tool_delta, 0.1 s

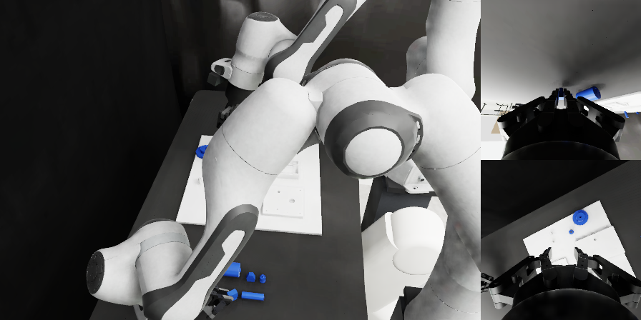R -33 717 980, -26 96 -6, 49 19 85, 50. L -37 846 546, 62 71 32, -46 0 89, 11. Camera 880, 0 64 77, 100 0 0

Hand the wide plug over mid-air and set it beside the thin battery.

R521512515492499527500 L506501497501503502489
